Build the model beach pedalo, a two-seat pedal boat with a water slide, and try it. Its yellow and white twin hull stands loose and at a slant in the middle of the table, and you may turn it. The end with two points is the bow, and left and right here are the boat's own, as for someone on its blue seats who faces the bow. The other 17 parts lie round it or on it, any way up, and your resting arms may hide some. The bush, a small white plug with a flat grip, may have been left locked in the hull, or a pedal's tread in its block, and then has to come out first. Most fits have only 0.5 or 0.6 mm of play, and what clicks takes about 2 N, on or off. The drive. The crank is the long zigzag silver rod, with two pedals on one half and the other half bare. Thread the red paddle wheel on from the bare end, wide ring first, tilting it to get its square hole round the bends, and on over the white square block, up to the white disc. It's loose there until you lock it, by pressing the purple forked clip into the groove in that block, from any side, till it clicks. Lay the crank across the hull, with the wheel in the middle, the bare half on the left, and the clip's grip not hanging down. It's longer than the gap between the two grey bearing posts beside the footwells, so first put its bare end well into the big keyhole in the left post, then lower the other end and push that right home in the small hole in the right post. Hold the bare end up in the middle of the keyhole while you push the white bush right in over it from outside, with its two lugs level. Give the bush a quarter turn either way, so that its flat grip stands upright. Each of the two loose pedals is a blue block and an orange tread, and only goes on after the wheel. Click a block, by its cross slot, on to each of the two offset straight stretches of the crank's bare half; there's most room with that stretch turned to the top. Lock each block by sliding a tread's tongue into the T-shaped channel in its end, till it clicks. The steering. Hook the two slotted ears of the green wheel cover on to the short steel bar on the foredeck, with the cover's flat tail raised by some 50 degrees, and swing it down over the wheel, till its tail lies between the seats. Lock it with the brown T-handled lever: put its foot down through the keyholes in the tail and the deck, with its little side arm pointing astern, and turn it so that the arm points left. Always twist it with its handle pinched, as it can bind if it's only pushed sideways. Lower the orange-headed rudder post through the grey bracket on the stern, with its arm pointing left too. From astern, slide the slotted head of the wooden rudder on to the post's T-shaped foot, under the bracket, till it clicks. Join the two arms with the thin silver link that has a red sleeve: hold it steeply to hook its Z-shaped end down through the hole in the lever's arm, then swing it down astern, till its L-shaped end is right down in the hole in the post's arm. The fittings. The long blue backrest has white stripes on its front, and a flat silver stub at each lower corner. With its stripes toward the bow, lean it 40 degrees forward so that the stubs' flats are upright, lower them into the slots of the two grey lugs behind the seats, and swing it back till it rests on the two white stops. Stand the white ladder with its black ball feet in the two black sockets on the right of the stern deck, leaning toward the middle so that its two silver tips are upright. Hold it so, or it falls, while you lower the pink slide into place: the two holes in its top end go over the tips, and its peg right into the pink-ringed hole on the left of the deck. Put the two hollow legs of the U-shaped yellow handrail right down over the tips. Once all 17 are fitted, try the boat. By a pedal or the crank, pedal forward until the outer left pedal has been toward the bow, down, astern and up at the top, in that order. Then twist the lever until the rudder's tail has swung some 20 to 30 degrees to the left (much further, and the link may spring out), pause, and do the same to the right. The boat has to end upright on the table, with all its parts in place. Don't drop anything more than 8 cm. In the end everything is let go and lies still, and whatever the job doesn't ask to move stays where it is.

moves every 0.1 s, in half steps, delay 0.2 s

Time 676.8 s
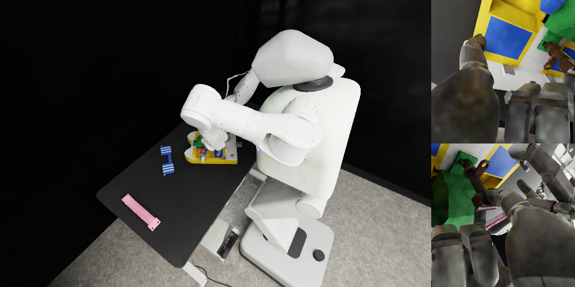C548 R503707445497588452600500492011e574607489 L508713429472594520539492592093e492596367

R500508500
R500506500
hold
hold
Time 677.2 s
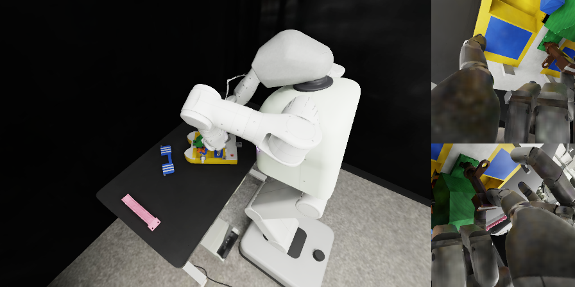C548 R503708445497588452600500492011e574608489 L508713429472594520539492592093e492596367

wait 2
R500502500
R500506500499500503493
R500506500
R500504500
R500504500
R500506500
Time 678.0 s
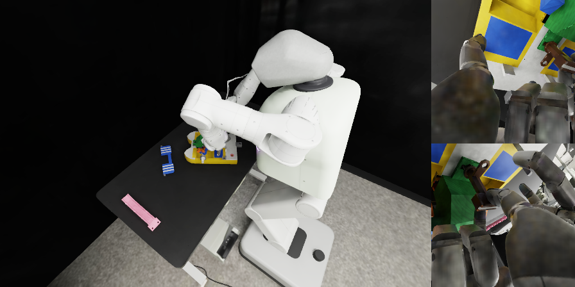C548 R503709445496587452600501492011e573609489 L508713429472594520539492592093e492596367

R500508500
R500506500
hold
hold
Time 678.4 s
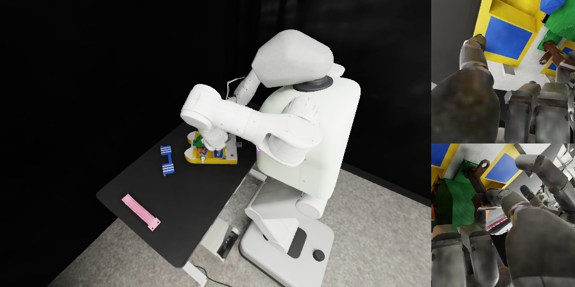C548 R503711445496587451600501492011e573610489 L508713429472594520539492592093e492596367

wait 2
R500500500500510500493
R500500500500520500493
R500500500500522500493
R500500500500522500493
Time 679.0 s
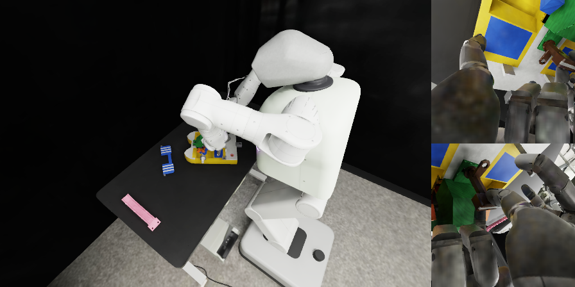C548 R503711445492587452599501485010e574610489 L508713429472594520539492592093e492596367

R500500500500522500493
R500502500498522501493
R500502500498524501493
R500500500499524498493
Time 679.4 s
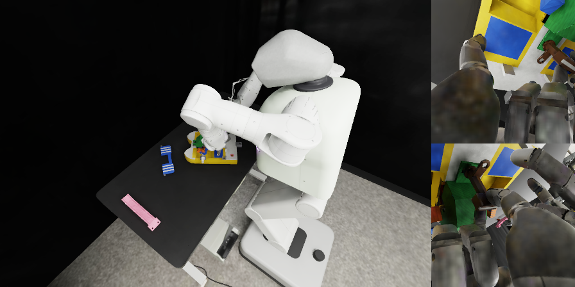C548 R503711445485587454596501472010e575609490 L508713429472594520539492592093e492596367

R502500499499522498493
R502502499500522500493
R502502499500522500493
R500500500499522498493
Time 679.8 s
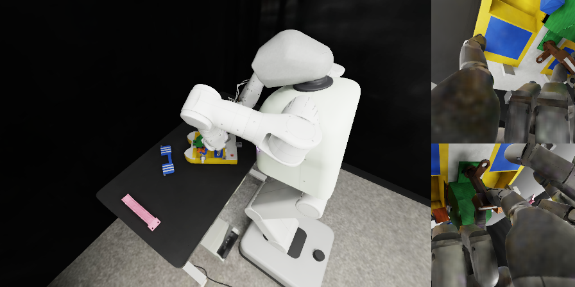C548 R503711445477587456590501456010e575609490 L508713429472594520539492592093e492596367

R499500498499522498493
R501502497500522500493
R501502497500522500493
R501500497500522500493
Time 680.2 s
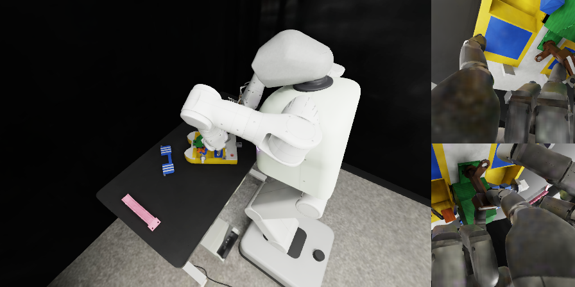C548 R503711445471587461581501441010e574610489 L508713429472594520539492592093e492596367

R502500499500522500493
R500500500500522500493
R499502498499512498493
hold
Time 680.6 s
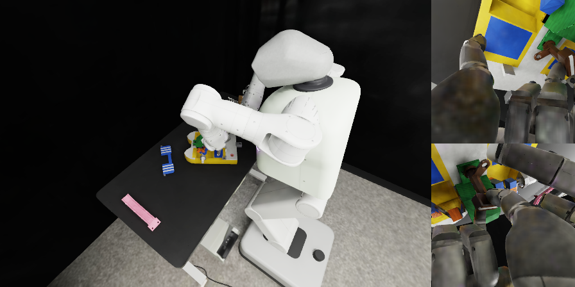C548 R503711445464587467570502429010e571610487 L508713429472594520539492592093e492596367

hold
hold
R502500499500500500514
R502500499500500500509
R502500499500500500506
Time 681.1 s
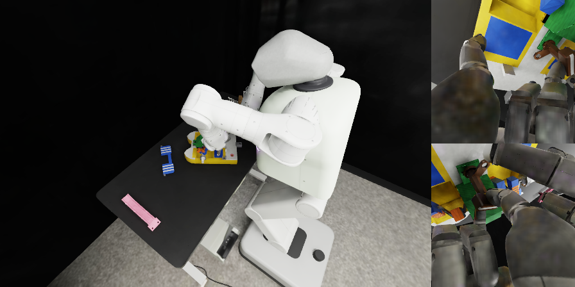C548 R503711445463587468568501426010e570610486 L508713429472594520539492592093e492596367

hold
hold
hold
hold
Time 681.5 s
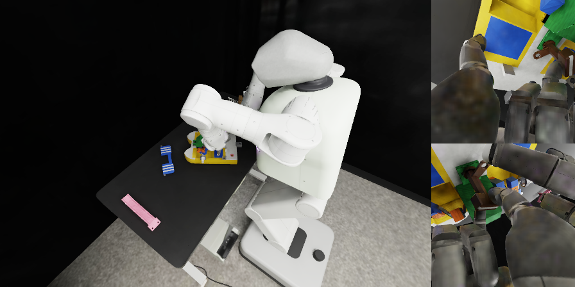C548 R503711445463587468568501426015e571610486 L508713429472594520539492592093e492595367

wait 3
R504492505 L504494499499498498460
R509482512 L507488497499496498460
R510478515 L509486496499494498461
R510478515 L509484496501494497480
R512478515 L509484496501494497492
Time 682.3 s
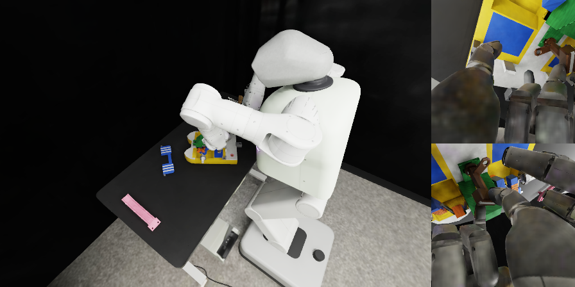C548 R504708447463587468568501426015e572607488 L510711429473594519536492593040e491594367

R511478513 L507486497499494496500
R509480512 L507488497
R511490517 L502492499501494497500
R513498523 L497496503500490496500
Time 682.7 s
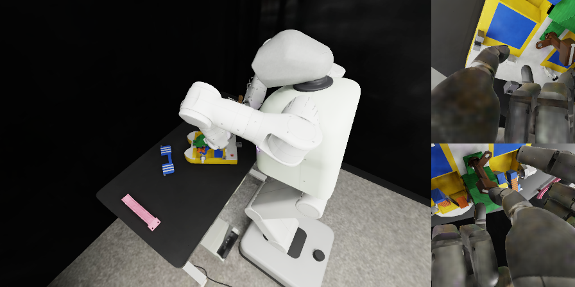C548 R507703450463587468568501426015e576604490 L512708428474595518533491594030e491592365

R516502524e514492508 L497498503500492496500
R516502524e514492508 L497498503500492496500
R516502524 L497498503500490496500
R516502524 L495498504500492496500
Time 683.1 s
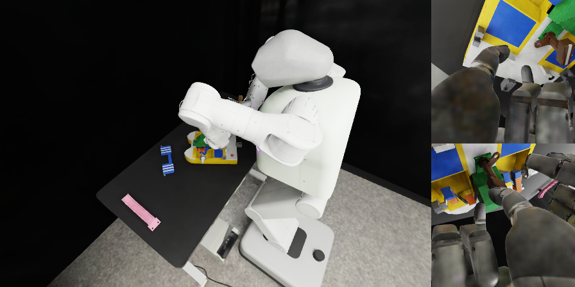C548 R509703454463587468568501427015e579602492 L511707429476596517527490596030e491592364

R516502524 L495500504500492496500
R512502519 L497500503500492496500e495510487
R512502519 L499498503500492496500e495510487
R515502522 L497498503500492496500
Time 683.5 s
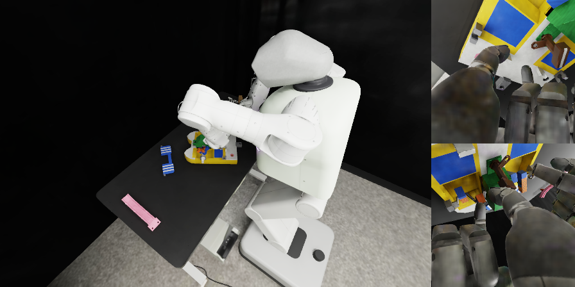C548 R513704459463587468568501426015e583602495 L510707430478596516520488597030e490593363

R516502524e534506515 L497498503500492496500
R516502524e536508516 L497500503500492494500
R516504526 L497500503500492494500
R516504524 L497498503500492496500
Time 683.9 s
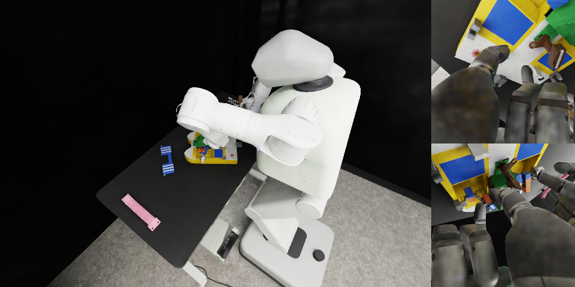C548 R516704464463587468568501426015e588602497 L510706430481597515513488598030e489594361

R516502524 L498498505500490496500
R512502519 L497498503499492496500
R512502519e534510511 L497500503499494496500
R515502522e541512512 L495498504500492496500
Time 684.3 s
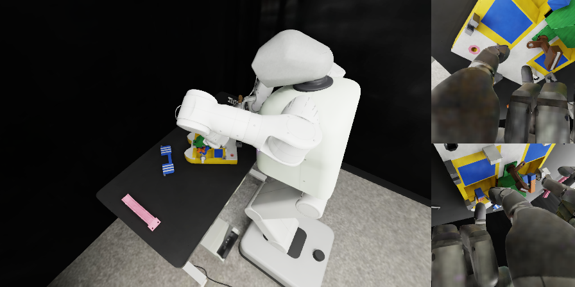C548 R519705469463587468568501426015e594603499 L509706431484598514507487599030e489595360

R516504526 L497498503500492496500
R514504525 L497498503500492496500
R516504524 L495500504500490496500
R516502524 L495500504500490496500
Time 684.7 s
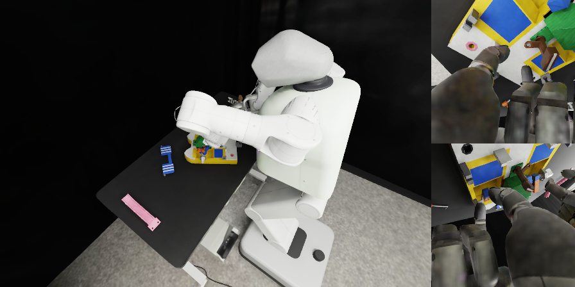C548 R522705473463587468568501426015e600604500 L509706432486598513501487599030e489596359

R516502524e537510507 L497500503500492496500
R512502519e536512505 L497498503500494496500
R514504520 L497498503500492496500
R515502522 L497498503500492496500
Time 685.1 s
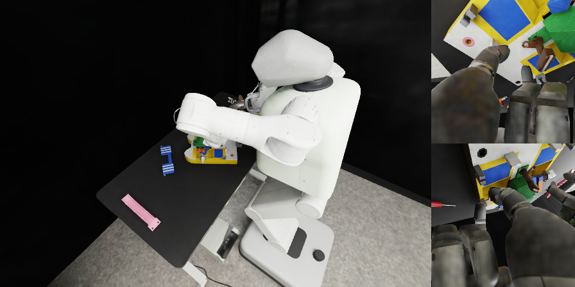C548 R524706478463587468568501427015e605604501 L508705433488598513495487599030e488597358

R516502524 L497500503500492496500
R516502524 L495500504500490496500
R516504524 L495498504499490496500
R516504524 L497498503499492496500
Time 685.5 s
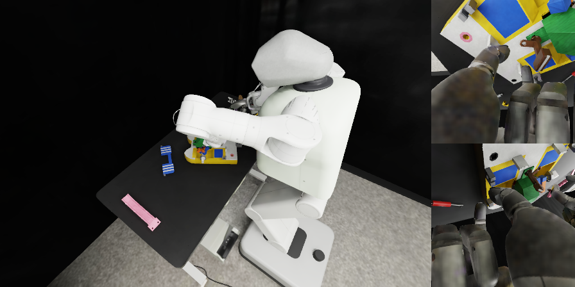C548 R528706483463587468568501426015e610605502 L507705434491599513487486598030e488598357

R516502524 L497498503500492496500e496510489
R512502521 L496500501500492496500e496510489
R512502521e523506500 L496500501500492496500
R515504522e525506499 L497498503500492496500
